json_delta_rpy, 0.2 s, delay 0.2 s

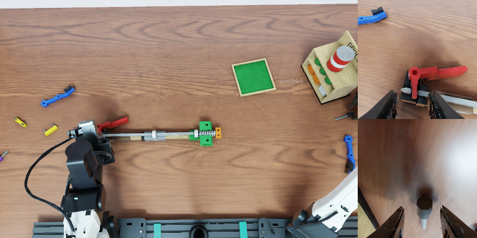R 347 -473 23, 1 28 -96, -94 -31 -10, 33. L 253 296 100, 79 18 -58, 21 -98 -1, 25. Camera 22 31 905, 33 3 -94, 0 -100 -4

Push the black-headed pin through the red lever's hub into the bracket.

{}
